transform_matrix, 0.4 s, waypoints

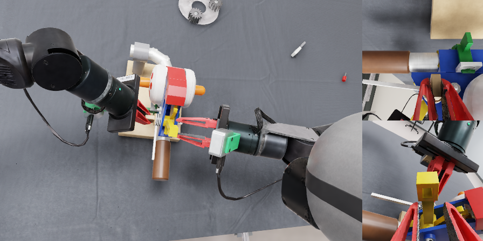R 304 60 207, 29 93 -24, 85 -13 51, 22. L 340 124 169, -9 -62 -78, 99 -15 0, 9. Camera 153 198 700, 31 -25 -92, -10 -97 24
right matrix: -0.439 0.850 0.290 0.304 0.353 -0.134 0.926 0.060 0.826 0.509 -0.241 0.207; gripper: 0.022
left matrix: 0.119 0.988 -0.094 0.340 0.767 -0.152 -0.624 0.124 -0.631 0.002 -0.776 0.169; gripper: 0.009

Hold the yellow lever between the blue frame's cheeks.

right matrix: -0.442 0.851 0.283 0.299 0.345 -0.130 0.930 0.046 0.828 0.508 -0.236 0.212; gripper: 0.023
left matrix: 0.126 0.987 -0.097 0.340 0.761 -0.159 -0.628 0.121 -0.636 0.005 -0.772 0.168; gripper: 0.000
